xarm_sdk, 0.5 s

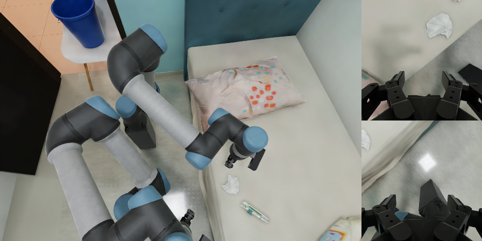R 218 -337 765, 2 1 -100, -66 -75 -2, 85. L 490 -95 690, 1 0 -100, -66 -75 -1, 62. Camera 235 -224 1492, 5 39 -92, 99 -13 0
right.set_servo_cartesian([218.0, -336.7, 765.3, -179.0, -0.6, -41.2])
right.set_gripper_position(849)
left.set_servo_cartesian([490.1, -94.9, 689.7, -179.7, -0.1, -41.1])
left.set_gripper_position(618)

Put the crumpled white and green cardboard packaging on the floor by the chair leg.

right.set_servo_cartesian([217.9, -336.1, 764.0, -179.0, -0.5, -41.2])
left.set_servo_cartesian([563.9, -266.0, 609.4, -179.7, 0.0, -41.3])
left.set_gripper_position(620)
